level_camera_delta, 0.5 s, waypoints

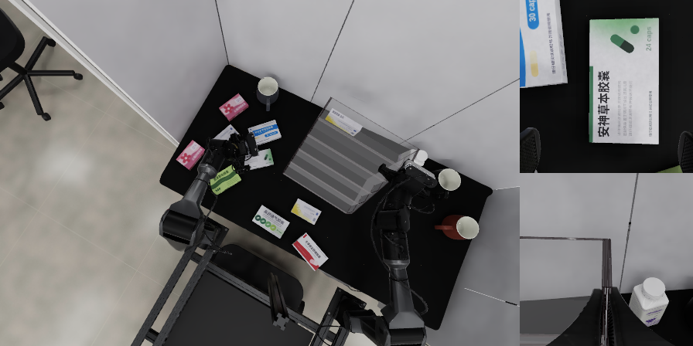R 428 751 158, 50 42 76, 84 0 -55, 2. L -58 974 241, 30 94 14, 21 8 -97, 88. Camera 1065, 0 98 17, 100 0 0

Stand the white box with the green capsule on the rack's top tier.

R500500500500500500498 L500573490491499499501
